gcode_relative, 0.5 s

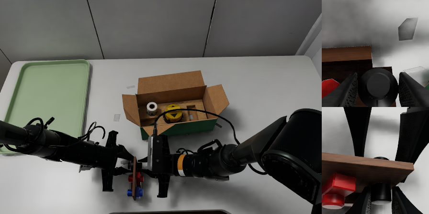R 211 47 40, 18 80 -57, 97 -4 26, 18. L 213 80 38, 1 -69 -72, 100 -1 2, 35. Camera -1 -2 698, 53 -1 -85, -2 -100 0

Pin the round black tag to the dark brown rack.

T1 G91 G1 X-0.4 Y0.7 Z-0.4 A0.0 B-0.1 C0.0 S25.2
T2 G91 G1 X-0.4 Y-0.5 Z0.1 A0.0 B0.0 C0.0 S40.9
